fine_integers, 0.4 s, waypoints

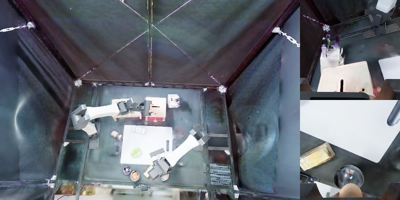R -261 -122 89, 0 0 -100, 38 -92 0, 39. L 161 -42 148, 10 -89 -45, -94 6 -32, 44. Camera -277 -31 1345, 39 1 -92, 2 -100 0
-26058,-12165,8932,-30798,-6143,-19,3878,16054,-4199,14773,13947,-18236,12044,4419

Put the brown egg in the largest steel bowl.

-26058,-12165,8932,-30798,-6142,-19,2381,20733,-8755,16957,12648,-17778,14135,4428
